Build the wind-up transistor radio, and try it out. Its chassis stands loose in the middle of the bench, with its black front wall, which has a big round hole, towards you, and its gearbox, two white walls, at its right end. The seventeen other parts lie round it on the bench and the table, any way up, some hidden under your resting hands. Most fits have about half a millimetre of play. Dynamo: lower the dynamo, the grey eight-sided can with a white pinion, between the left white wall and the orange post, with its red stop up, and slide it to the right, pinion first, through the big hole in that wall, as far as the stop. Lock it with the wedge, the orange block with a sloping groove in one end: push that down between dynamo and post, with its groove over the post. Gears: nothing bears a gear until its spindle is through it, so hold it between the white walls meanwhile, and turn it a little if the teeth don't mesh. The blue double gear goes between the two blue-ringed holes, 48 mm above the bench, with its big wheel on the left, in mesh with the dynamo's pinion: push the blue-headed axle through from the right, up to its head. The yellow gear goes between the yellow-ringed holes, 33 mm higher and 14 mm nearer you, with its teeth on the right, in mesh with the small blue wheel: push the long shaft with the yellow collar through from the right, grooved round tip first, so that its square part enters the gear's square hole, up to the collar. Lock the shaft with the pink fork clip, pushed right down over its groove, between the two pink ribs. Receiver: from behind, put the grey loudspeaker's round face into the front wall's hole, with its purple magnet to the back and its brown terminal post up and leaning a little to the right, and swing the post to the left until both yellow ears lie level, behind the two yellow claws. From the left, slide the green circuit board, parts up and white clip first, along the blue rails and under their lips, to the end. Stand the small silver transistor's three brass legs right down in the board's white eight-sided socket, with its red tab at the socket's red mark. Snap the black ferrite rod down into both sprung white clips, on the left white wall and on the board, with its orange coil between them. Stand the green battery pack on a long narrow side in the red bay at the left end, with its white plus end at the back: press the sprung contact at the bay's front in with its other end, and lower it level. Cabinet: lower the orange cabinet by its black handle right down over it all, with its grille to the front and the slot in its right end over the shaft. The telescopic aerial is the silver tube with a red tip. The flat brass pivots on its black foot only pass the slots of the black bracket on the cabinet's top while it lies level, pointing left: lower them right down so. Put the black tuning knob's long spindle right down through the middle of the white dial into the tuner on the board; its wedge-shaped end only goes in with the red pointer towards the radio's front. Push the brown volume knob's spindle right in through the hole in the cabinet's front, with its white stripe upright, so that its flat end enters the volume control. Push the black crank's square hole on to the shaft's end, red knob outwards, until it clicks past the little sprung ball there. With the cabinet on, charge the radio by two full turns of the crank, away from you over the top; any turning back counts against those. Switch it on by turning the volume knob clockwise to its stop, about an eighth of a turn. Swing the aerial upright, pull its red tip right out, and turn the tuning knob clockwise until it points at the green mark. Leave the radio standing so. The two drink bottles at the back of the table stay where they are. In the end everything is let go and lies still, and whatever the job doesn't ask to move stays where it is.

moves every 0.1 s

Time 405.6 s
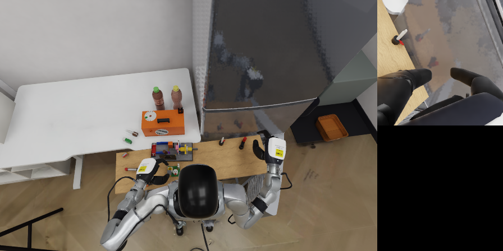C562 R584725348461552576532430564029e560733260 L472753316574565518488487598040e436696243

L496517494497501509500
L495515494496500507500
L494512494496499505500
L493511494497499504500
L493510495497499504500
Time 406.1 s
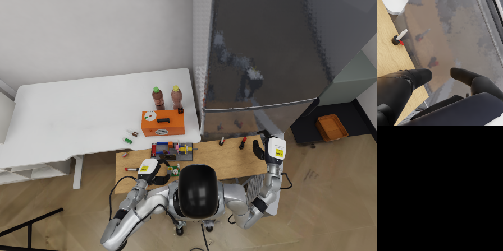C562 R584725348461552576532430564029e560733260 L473755315572568516490487599040e436697243

L493510495497499504500
L492510495497498504500
L494508496497498503500
L496506497498499502500
L498503498
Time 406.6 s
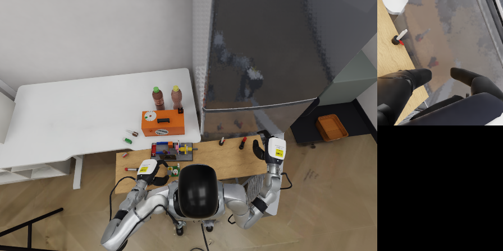C562 R584725348461552576532430564029e560733260 L471757315570570516489489599040e437697243

hold
hold
hold
hold
L502506500
L504512500
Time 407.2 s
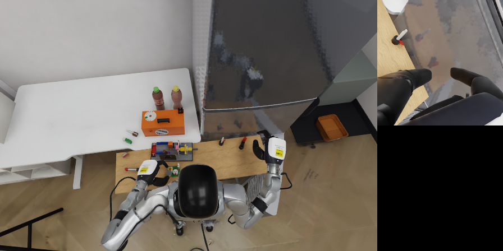C562 R584725348461552576532430564029e560733260 L472758314570570515489489599040e437697243

L504514500
L502513499
L502511499
L502510500
L502509501
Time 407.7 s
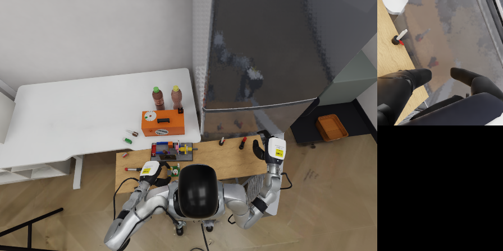C562 R584725348461552576532430564029e560733260 L474762314570570515490489599040e437702244

L501509501
L501509501
L500508500
L500506500
L500503500
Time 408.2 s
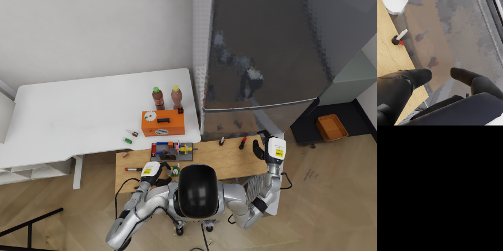C562 R584725348461552576532430564029e560733260 L474765314570570515489490599040e438704244

hold
hold
hold
L500500501501500500460
L499500501500500501460
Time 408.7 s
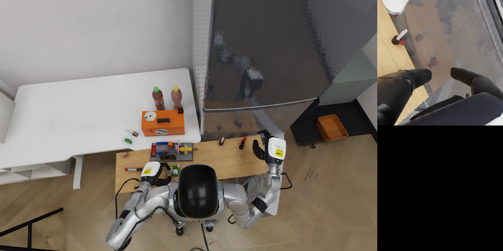C562 R584725348461552576532430564029e560733260 L474765314570570515489489599029e438704244

L499500500500500501478
L499500500500500500478
L500500500500500500478
hold
L499490500
L498481500
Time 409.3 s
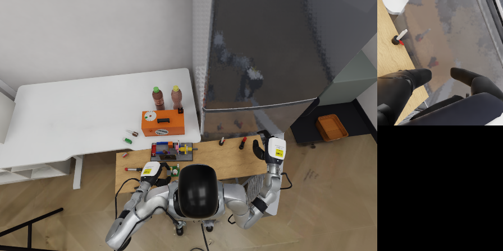C562 R584725348461552576532430564029e560733260 L473765314568571514490490599029e437703244

L489469503
L482462508501500500490
L473463513
L469467517501501501490
L476477515
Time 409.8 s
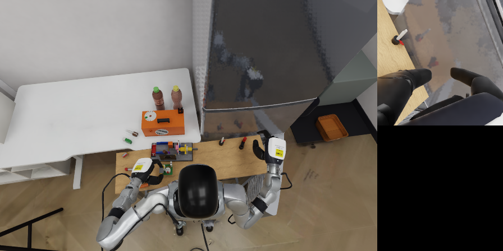C562 R584725348461552576532430564029e560733260 L464754315567574511491493599029e434691245

L473483515
L470485515501499501490
L467486516
L468485518501498501490
L473486517
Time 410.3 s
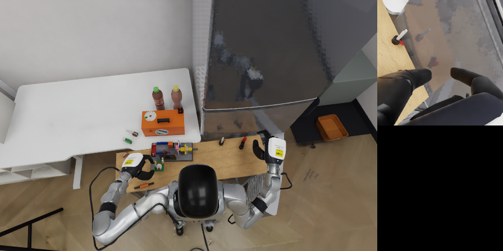C562 R584725348461552576532430564029e560733260 L453750319565575509492495600029e432688249

L476486517
L480487516503498500490
L483488515503499500490
L484488514503498500490
L485488514503498500490
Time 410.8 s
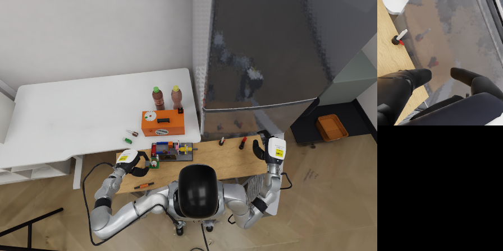C562 R584725348461552576532430564029e560733260 L447748322565576508493496600029e430688253

L485488514503498500490
L485487516503498500490
L486487516504498499490
L486488515504498499490
L484486518504498499490
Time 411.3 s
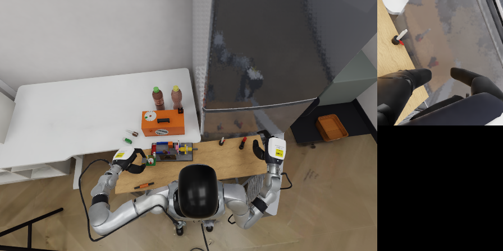C562 R584725348461552576532430564029e560733260 L443746326564576508493495600029e428688257

L481485521503497499490
L479480531505497498490
L479476538506497497490
L479475541507497497490
L488484541506496496490
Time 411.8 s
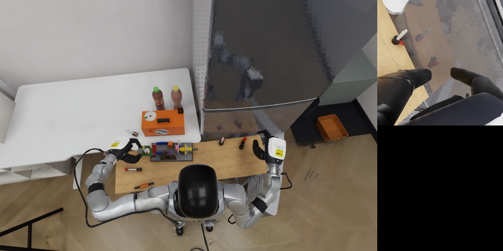C562 R584725348461552576532430564029e560733260 L438740338566575511494490599029e426689267

L498495540506496496490
L503503532503496496490
L500515520500496498490
L498518513500497500490
L498515512501498501490
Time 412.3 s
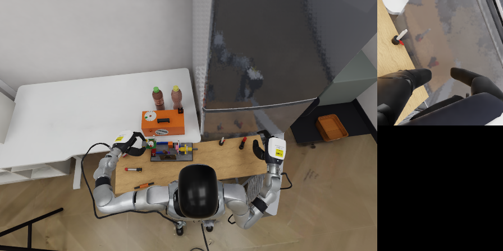C562 R584725348461552576532430564029e560733260 L441746348569571513492489599029e426698273

L496505511502498502490
L496499507502498501490
L498495505503499500490
L501493505503500499490
L501492505503500498490
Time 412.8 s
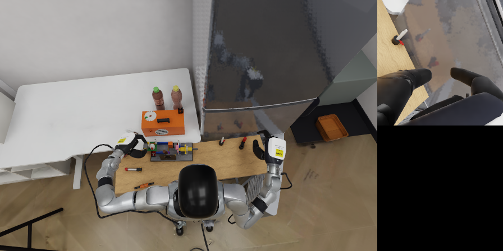C562 R584725348461552576532430564029e560733260 L442752347569572511492493599029e426701274

L501492505503500498490
L502492505503500498490
L500492504
L499491505503499500490
L498489508504499500490
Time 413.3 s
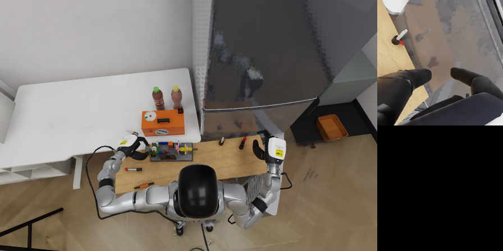C562 R584725348461552576532430564029e560733260 L444754344570571508493495600029e426701273

L496486511505499500490
L495486511505499500490
L495486511505499500490
L495487511505499500490
L496489509504499499490
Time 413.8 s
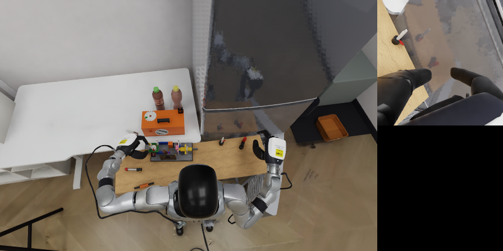C562 R584725348461552576532430564029e560733260 L444752346570571510493493600029e426701273

L498491506
L499494504
L500497502
hold
hold
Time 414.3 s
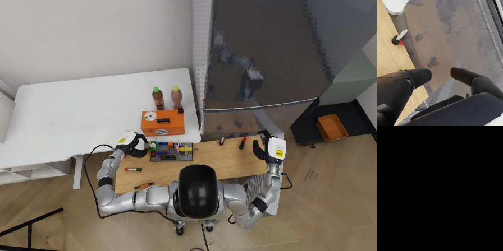C562 R584725348461552576532430564029e560733260 L443751347570570512493491599029e426701274

hold
L500504500
L500508500
L500511499
L500514497499500502490
L500510498
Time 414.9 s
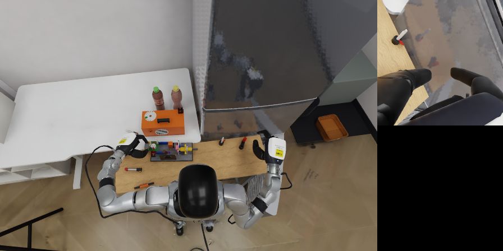C562 R584725348461552576532430564029e560733260 L443753347571570512492490599029e427704274

L500509499
L500510499
L500511499
L499508499
L500505498
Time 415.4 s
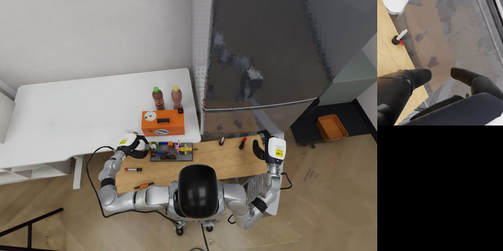C562 R584725348461552576532430564030e560733260 L443755348570570513492490599029e427705275

L501503498
L501503498
L501503498
L501503498
L501503498
L501502499
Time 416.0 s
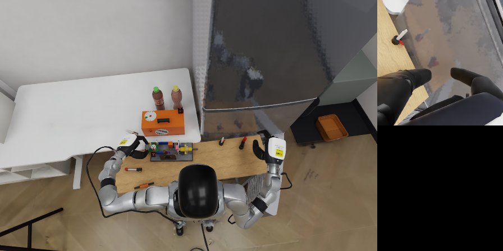C562 R584725348461552576532430564030e560733260 L443756347570570512492491599029e427705275

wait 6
L500501500
L500502500
L500503500
L499503500
L498502501
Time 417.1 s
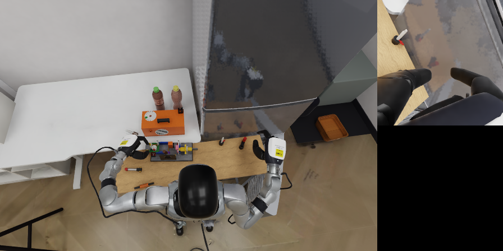C562 R584725348461552576532430564030e560733260 L444757347570570512492491599029e427706275

L498502500
L499503500
L500503500
L500503500
L499503500
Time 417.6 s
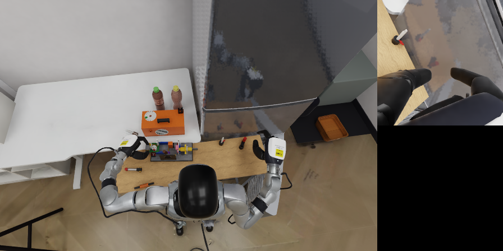C562 R584725348461552576532430564030e560733260 L444758347570570512492490599029e427707275

L499502500
L498502500
L498501499
L498501499
L499501499
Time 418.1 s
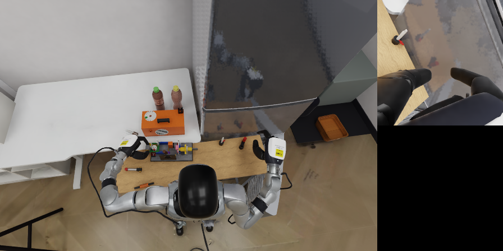C562 R584725348461552576532430564030e560733260 L444758347570570512492490599029e428707275

L499501500
L499501500
L499501499
hold
hold
hold
L500500500
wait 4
L503500500
L506499499500500499490
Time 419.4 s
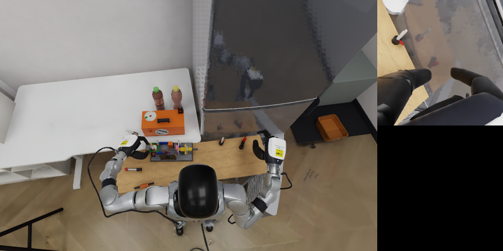C562 R584725348461552576532430564030e560733260 L444758347570571512492490599029e427707275

L507499499
L510499500
L512500500
L500500500500500500490
L500500500
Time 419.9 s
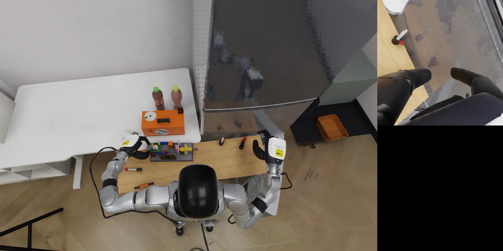C562 R584725348461552576532430564030e560733260 L445758347570570513491491599029e427706274

hold
hold
hold
hold
L504499500501502499490
L506499501501503499490
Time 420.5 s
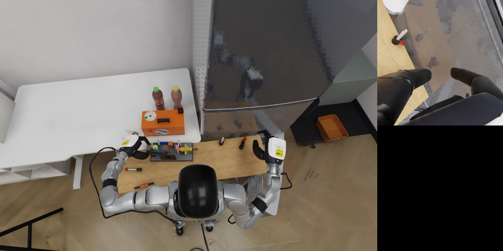C562 R584725348461552576532430564030e560733260 L445758347570570513491491599029e427706274

L507499500501503499490
L507499500
L506499500
L505499500
L504499500
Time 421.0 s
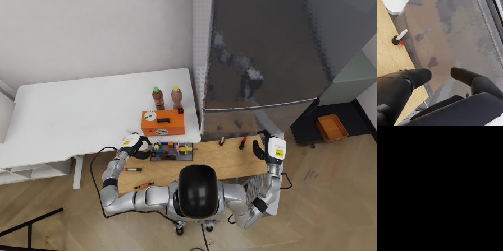C562 R584725348461552576532430564030e560733260 L446758348570570512492491599029e427707274

L503499500
L503499500
L503499500
L503499500
L503499500
L502499500
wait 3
L504499500
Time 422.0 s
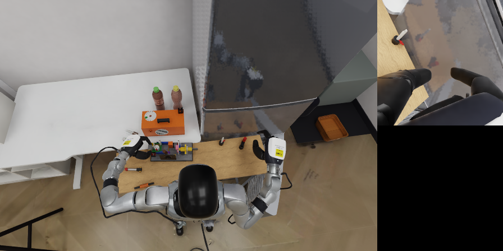C562 R584725348461552576532430564030e560733260 L447758347570570512493490599029e427707274

L507499500
L507499500
L507499501
L507499500
L506499500
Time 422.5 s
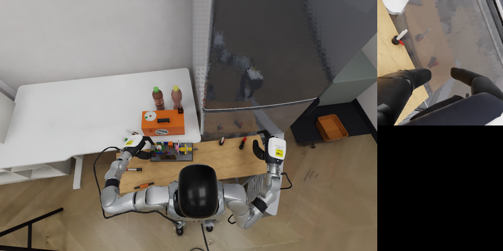C562 R584725348461552576532430564030e560733260 L450758347571569512493490599029e427707273

L506499501
L506499501
L506499501
L505500500
L506500500
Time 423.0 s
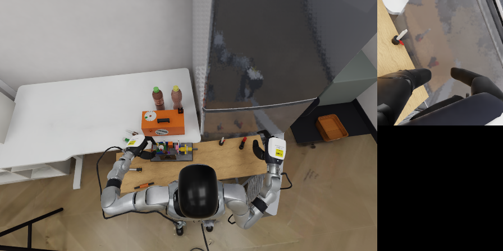C562 R584725348461552576532430564030e560733260 L454758347571569512493490599029e427706273

L505499500
L506500500
L507499501
L507500500
L506500500
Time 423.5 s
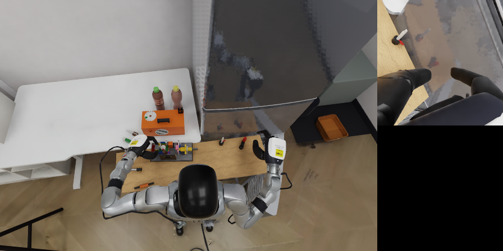C562 R584725348461552576532430564030e560733260 L456758347571569512493490599029e427706272

L505499501
L504500501
L502499501
L500500500
hold
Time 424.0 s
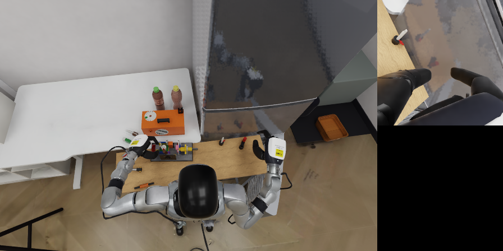C562 R584725348461552576532430564030e560733260 L457758348571570512493490599029e427706272

hold
hold
hold
L501500500
hold
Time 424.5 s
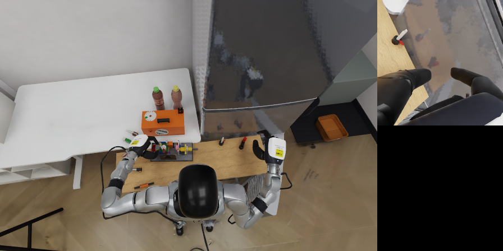C562 R584725348461552576532430564030e560733260 L457758348571570512493490599029e427706272

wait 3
L501500500500499500521
L501499501500499500521
L500499501500500500517
L498500501499499500506
L495492500
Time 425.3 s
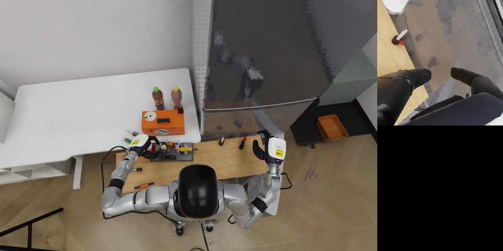C562 R584725348461552576532430564030e560733260 L458757348571570512493490599036e427705272

L491483500
L489477500
L489474502
L488475504498499504500
L486476506496499508500
